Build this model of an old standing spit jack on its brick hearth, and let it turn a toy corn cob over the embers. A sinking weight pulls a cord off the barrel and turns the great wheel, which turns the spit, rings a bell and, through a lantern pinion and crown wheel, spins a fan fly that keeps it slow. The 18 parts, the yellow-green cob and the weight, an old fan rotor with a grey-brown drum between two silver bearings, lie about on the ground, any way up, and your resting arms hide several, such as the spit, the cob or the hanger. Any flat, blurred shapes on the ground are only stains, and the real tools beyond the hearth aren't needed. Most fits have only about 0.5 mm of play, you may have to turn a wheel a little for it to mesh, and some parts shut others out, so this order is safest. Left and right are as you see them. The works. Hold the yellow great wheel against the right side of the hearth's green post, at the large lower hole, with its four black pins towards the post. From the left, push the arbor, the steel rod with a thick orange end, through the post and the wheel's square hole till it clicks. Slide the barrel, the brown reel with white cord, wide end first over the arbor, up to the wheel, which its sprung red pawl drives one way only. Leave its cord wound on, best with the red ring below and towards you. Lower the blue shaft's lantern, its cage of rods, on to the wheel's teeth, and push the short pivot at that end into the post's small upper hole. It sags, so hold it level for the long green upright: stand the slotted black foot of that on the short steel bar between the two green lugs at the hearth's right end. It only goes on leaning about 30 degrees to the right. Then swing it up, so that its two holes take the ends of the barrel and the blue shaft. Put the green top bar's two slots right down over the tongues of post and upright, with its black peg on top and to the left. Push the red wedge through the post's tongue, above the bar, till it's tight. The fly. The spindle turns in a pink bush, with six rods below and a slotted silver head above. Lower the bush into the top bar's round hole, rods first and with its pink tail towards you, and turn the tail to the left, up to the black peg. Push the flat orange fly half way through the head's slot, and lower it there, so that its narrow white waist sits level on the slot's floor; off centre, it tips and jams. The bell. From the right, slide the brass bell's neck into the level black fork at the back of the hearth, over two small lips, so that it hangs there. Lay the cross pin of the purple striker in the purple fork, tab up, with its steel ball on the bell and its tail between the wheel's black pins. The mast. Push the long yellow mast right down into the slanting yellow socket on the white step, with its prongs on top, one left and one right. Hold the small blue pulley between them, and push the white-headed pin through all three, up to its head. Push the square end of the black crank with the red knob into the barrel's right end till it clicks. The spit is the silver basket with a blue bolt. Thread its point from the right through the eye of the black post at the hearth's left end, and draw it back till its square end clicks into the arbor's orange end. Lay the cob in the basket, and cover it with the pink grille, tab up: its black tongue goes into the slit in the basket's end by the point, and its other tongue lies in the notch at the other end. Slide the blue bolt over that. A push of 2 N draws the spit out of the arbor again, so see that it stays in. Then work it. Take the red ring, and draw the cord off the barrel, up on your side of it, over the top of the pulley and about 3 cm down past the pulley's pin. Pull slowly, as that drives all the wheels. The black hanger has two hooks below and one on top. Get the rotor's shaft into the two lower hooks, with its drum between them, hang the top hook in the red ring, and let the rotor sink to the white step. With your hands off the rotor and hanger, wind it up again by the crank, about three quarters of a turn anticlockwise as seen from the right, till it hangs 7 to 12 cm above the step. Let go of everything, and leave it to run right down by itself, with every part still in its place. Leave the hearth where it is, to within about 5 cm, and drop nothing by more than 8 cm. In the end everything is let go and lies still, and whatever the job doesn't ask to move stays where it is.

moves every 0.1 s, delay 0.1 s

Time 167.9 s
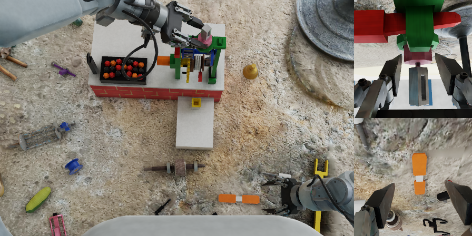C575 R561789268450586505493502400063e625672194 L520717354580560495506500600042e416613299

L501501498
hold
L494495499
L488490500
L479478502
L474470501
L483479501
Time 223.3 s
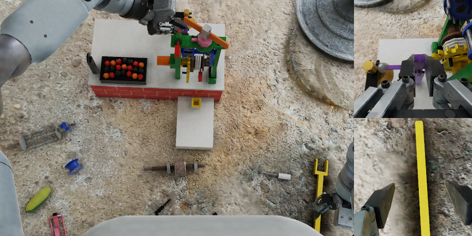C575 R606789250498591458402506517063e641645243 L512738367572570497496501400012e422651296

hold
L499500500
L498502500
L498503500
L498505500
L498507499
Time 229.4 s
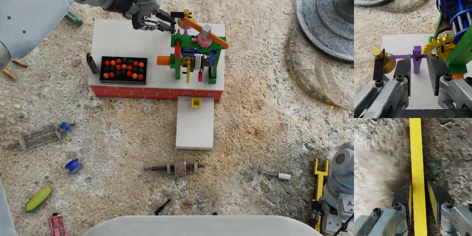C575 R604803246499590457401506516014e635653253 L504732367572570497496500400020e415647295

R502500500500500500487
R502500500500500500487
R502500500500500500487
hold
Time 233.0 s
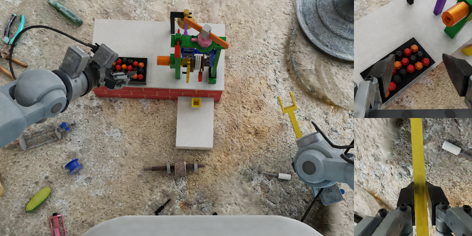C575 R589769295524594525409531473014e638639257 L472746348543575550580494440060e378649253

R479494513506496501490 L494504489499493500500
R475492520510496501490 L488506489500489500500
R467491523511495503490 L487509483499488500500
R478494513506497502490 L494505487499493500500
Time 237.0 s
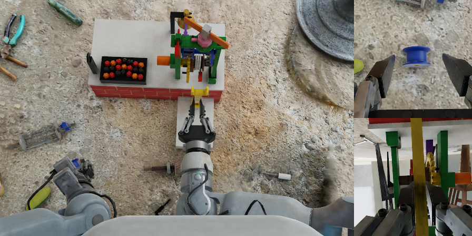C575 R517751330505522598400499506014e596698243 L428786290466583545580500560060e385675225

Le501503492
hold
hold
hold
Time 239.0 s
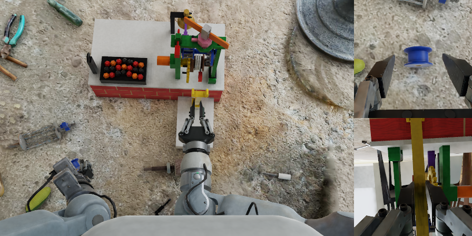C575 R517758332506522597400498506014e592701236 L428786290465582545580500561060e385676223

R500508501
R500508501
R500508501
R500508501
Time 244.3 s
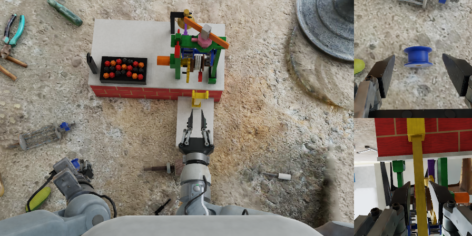C575 R517763325506521598400497507024e590703232 L428786290465582545580500561060e386676223

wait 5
L499511501
L498522502
L496518500
L495515501e508510491
L496516503e509511489
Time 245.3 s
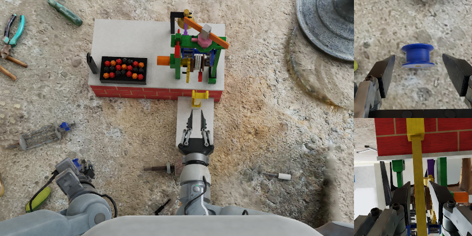C575 R517763325506521598400497507024e590703231 L428792291466582545580500560060e388679222

L495514501500499501500
L493511502
L496509504
L495508504
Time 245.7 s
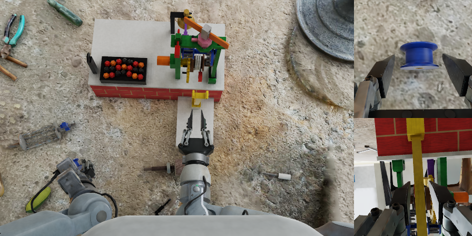C575 R517763325506521598400497507024e590703231 L426797292465582545580501561060e391682220

L497504504
L497504503e503504493
L498505504e504505493
L496506503
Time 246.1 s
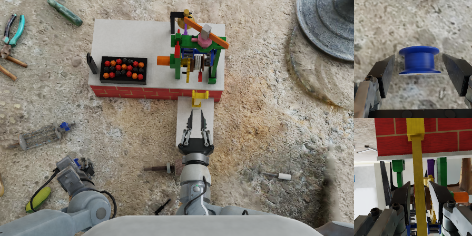C575 R517763325506521598400497507024e590703231 L425799294465582545580500561060e392683220

L496506503
L497504502
L499501502
hold
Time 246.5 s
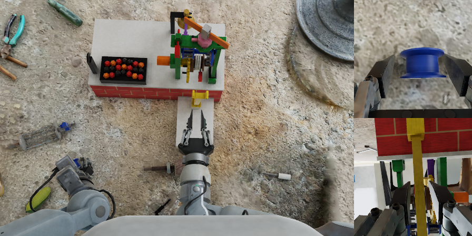C575 R517763325506521598400497507024e590703231 L424801294465582545580501561060e392684219

L500500501500499500460
L500500501500499500460
L499500501500500500460
L499500501501500500460
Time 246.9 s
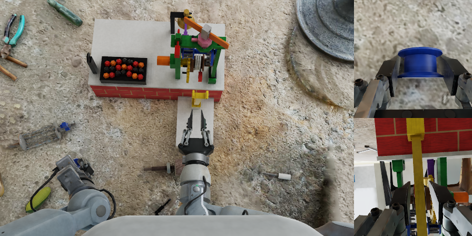C575 R517763325506521598400497507024e590703231 L424801294465582545579501561046e393684219

L499500501501500500460
L499500500500500500460
hold
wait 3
R507502500497503503540 L502485501
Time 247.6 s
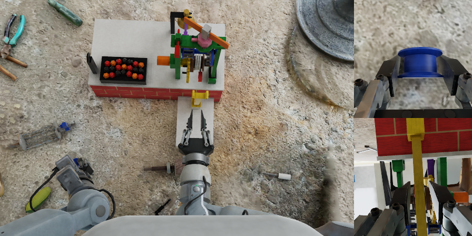C575 R517763325507522597400496508029e591702231 L424800294465582545579501561046e391682219

R513505500494505507540 L503470502500502500490
R515504501493506509530 L507461505501503500490
R509500501496504506512 L506475504
R509500501496504507500e503500484 L514478509500507500490
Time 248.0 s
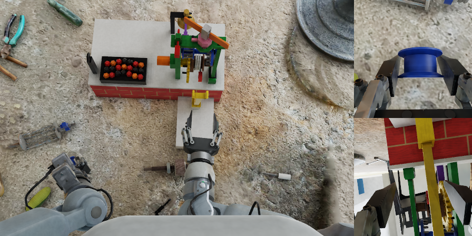C575 R522765325510531595402488514063e594701229 L426789295466582546582502558046e387678220

R514505500493506510500e504499480 L518474513500512501490
R518505500493507509500 L519472515501512501490e494492502
R516503501493507509500 L521474513500513501490e495494501
R516504500492508511500 L522474513500514502490
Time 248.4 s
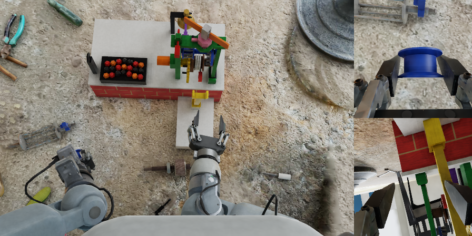C575 R527768324514542590405480524063e596701224 L432781299472582550590504544047e385675221

R514502501494506509500e505498487 L519477513501511502490
R515501501494506509500e505498485 L520477514500512501490
R519505497492508510500 L522475514500514502490
R516502500494507508500 L519477514501512501490
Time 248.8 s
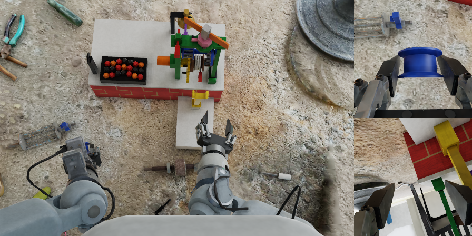C575 R535771323516555582412470537063e599699221 L441771305480581555597507525047e383672224

R514502500494507509500 L521477512500512501490
R516504497492507511500 L522474513500515502490
R515501499494506509500e506496487 L520478512501512501490
R516501499494506509500e505496485 L520478510501512501490
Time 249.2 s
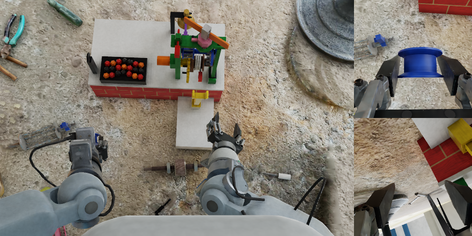C575 R540772322516564575419465547063e603697218 L448764308487581557599510509047e381669227

R518505494492508511500 L523476511500515502490
R516502498495507508500 L519479511501511501490
R515501498494507509500 L519479510501512501490
R517505494491508512500 L524477509500516503490
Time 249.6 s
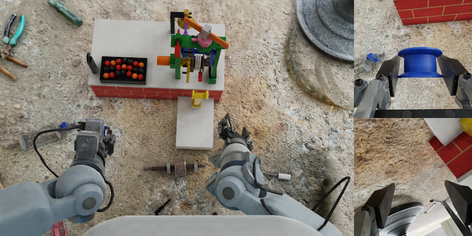C575 R546776318512576564431460561063e606695214 L457756311496582557598513487047e379666230

R517501498495506507500 L518480510501511502490e499498504
R516501497495506507500 L520480509501511501490e499497504
R517505491491508512500 L524478508500516502490
R517501498495506508500 L518480509501511501490
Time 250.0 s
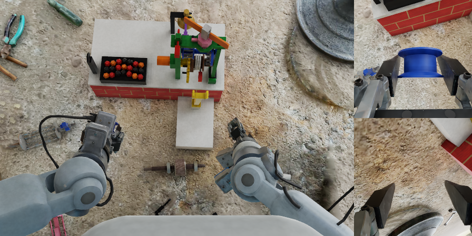C575 R552778315508584554441460570063e610692213 L465749313504582557594516470047e379665232

R518500498495506507500 L517480508501511501490
R517506489491508512500 L523478506500516502490
R526505489490510513500 L528472509501519502490
R527505488490510512500 L529473509501519503490e500485527
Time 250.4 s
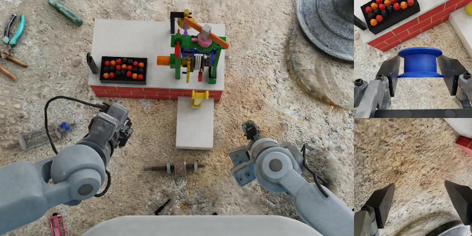C575 R559781310499591541457462582063e615687209 L475740315515583553584518448047e378660240

R526505488490510512500 L528475507500518503490e501483531
R527506487490511512500 L528475506500519503490
R529507485490511512500 L528476505501519502490
R528508484490511512500 L527476506501519503490
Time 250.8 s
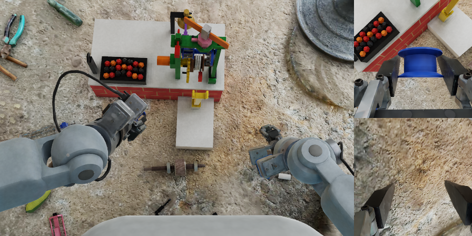C575 R567783303486595527476470592063e619683206 L486732316526585547567519428047e379649254

R529508482490511512500 L526478504501519504490e510451548
R528508481489510512500 L526478504502520504490
R530509479489510512500 L525481503501519504490
R529509479489511512500 L525482502501519504490e518458534
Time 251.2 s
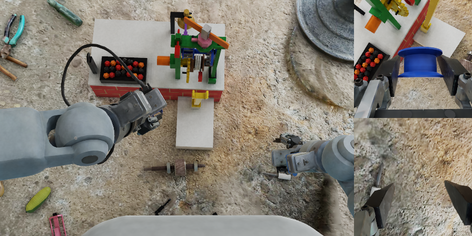C575 R575786294470594514493483598063e622679202 L498725314534586537543521412047e383634270

R530510476489511512500 L525483502501519503490
R529509476489511512500 L524484501501519503490
R530510476488511512500 L524484500501518504490e524464526
R529509477489511512500 L525484500501518504490e528461527
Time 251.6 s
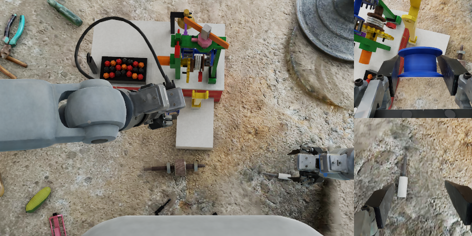C575 R583788285456590505506498600063e623677201 L507720312538588528520522404047e390622279

R520507488494507507500 L525485503501517503490
R511504498498503501500 L522488506501513502490
R502500502 L519490506501510501490
R501499503 L511494505501506501490e521471510
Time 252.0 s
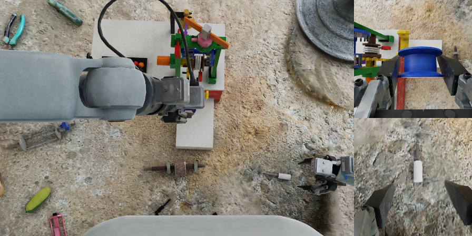C575 R588790282452587502512504599063e624677201 L517715311541589519498521402046e400610288

R500499502 L508497509e521470509
R500499502 L505499512
R500500502 L507499512
R501500502 L507499509e517482506
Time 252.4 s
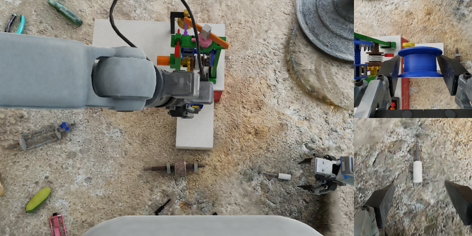C575 R588790282452587502512504599063e624677201 L518715314540590519497522403046e406603291

R501500502 L507499507e519477505
R501500502 L504499510
R501500502 L505499509
L506498508e515484503
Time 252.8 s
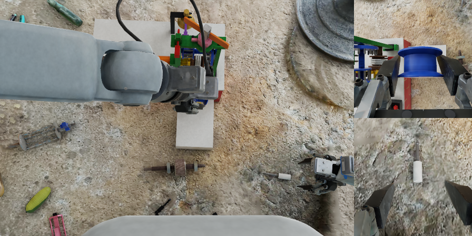C575 R588790282452587502512504599063e624677201 L521715316540590519497522402046e412598293

L505498504e513485502
L500499505
L500500503
L501499502
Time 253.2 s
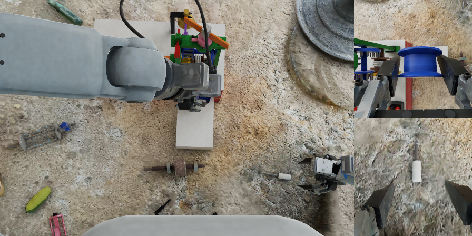C575 R588790282452588503512504599063e624677201 L522714317540590519497522403046e414596294

L501499502
L501499502
L501499502
L501499502
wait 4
L497501500501501499490
L495503500502501498490
L494504498
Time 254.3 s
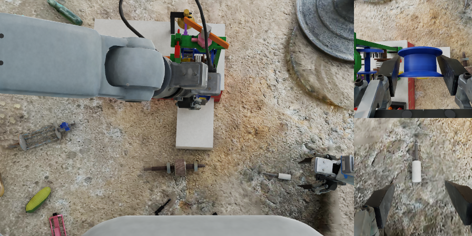C575 R588790282452587503512504599063e624677201 L521714319542588521497525403046e414595294

L496505496500501499490e503493499
L497506497e505492500
L497506499
L499506499
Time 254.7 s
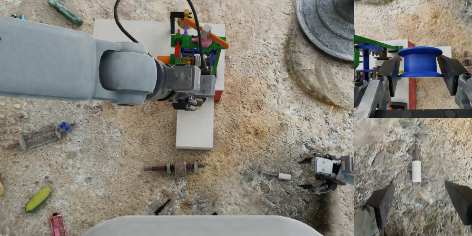C575 R588790282452587503512504599063e624677201 L520716318543588521496525403046e414594293

L501505500
L500506500
L501504499
L502503499e507496502
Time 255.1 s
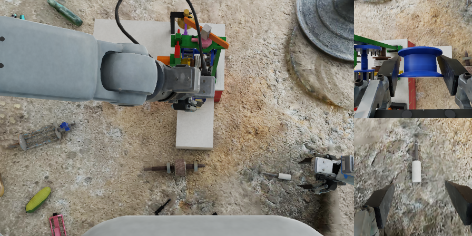C575 R588790282452587503512504599063e624677201 L520718319543588521496525403046e415594294

L503502499e508494502
L502501500
L501501500500500499490
L501502500
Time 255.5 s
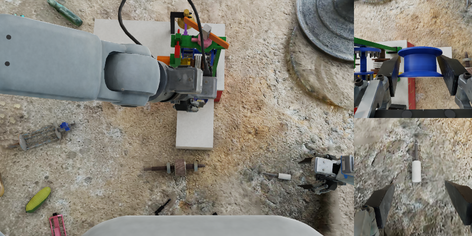C575 R588790282452587503512504599063e624677201 L522718318544587521496525403046e417594295

L501504500500500499490
L501505500500500499490
L500500500
L500500500500500500490
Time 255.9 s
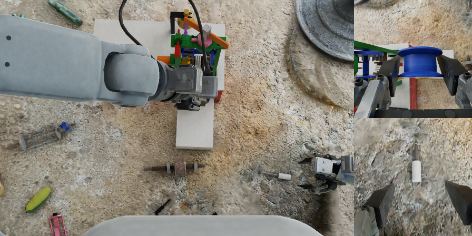C575 R588790282452587503512504599063e624677201 L522718319545587522496526404046e416594295

hold
hold
hold
hold
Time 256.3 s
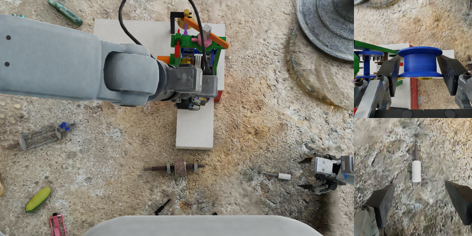C575 R588790282452587503512504599063e624677201 L522718319545587522496526404046e417594295

L500501497499500502490
L499502495499500504490
L500501495499500504490
L501501496
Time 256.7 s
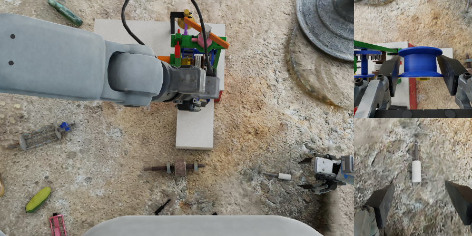C575 R588790282452587503512504599063e624677201 L522718318541589521495525403046e419593295

L503500498
L502500499e510493501
L502501499e510492501
L501501501
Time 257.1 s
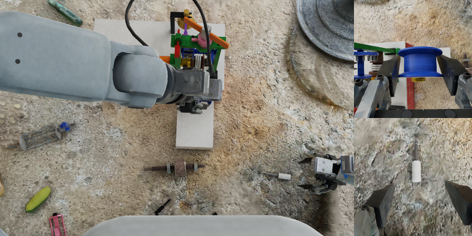C575 R588790282452587503512504599063e624677201 L523719317541589521495525403046e421592296

L501502501
L501502501
L501502501500500498490
L500500500500500500490
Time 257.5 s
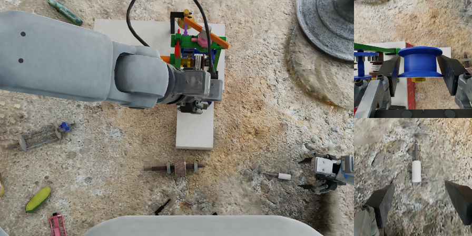C575 R588790282452587503512504599063e624677201 L523719317542588521495525403046e422592296

L500500500500500500490
hold
hold
hold
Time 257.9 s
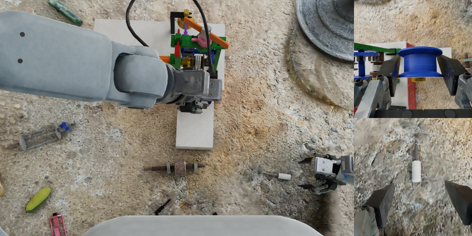C575 R588790282452587503512504599063e624677201 L523719318542588521495525403046e421592296

hold
L500500499
L499499499
L499500499
L499500500
L499501500
L499502500
L500502500
L501502500
L501502501
L500503501499499500490
L500500500500500500490
hold
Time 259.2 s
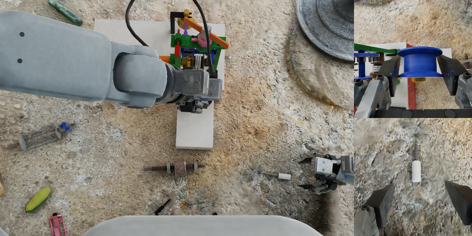C575 R588790282452587503512504599063e624677201 L523719318542588521495525403046e421592296

L499500500
hold
R495511499500501504468
R492520499501503506468
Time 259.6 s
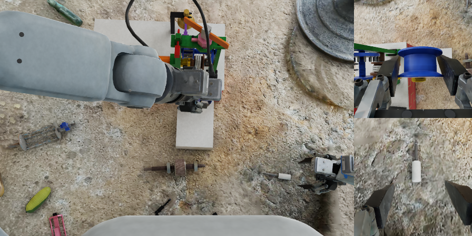C575 R587791283450586503513503599056e622678202 L523719318542588521495525403046e421592296

R492523496500503506475
R493517497500502504492
R494513500
R494511500
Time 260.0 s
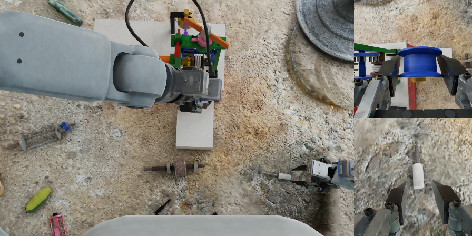C575 R584798282445583506516504599032e619683203 L523719318542588521495526403046e421592296

R496507500
R496505500
R496506500
R494507500
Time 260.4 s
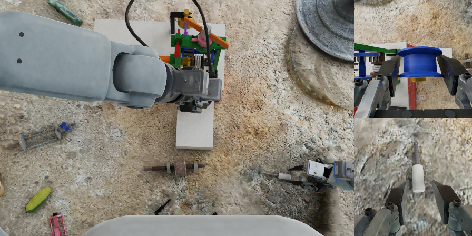C575 R583801282445583506516504599032e617685204 L523719318542588521495526403046e421592296

R495507500
R495506500
R497504499
R498502499
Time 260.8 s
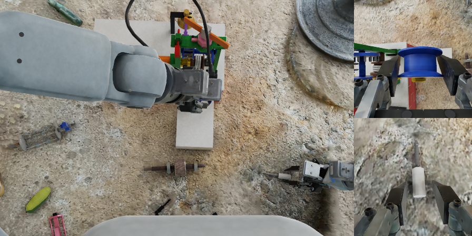C575 R581803282445583506516504599032e616686205 L523719318542588521495526403046e421592296

hold
R499500500500500500468
R499500499500500500468
R500500499500500500478
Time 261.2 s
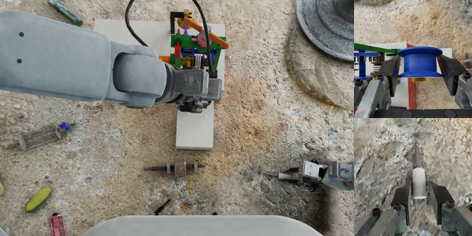C575 R581803283445583506516504599014e616685204 L523719318542588521495526403046e421592296

R500500499500500500486
R500500499500500500486
R500500499500500500486
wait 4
R498478501
R497457503499499501490
R491447513498498501490
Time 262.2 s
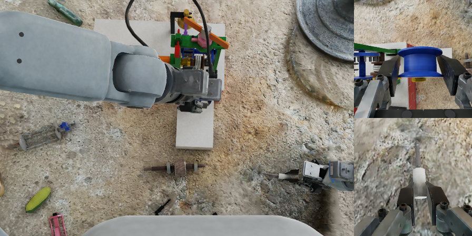C575 R580793283444583504516506599014e619683204 L523719318542588521495526403046e421592296

R485450520497498501490
R479451524497498503490
R480452528497498503490e515491522
R480453529497498502490e517489527
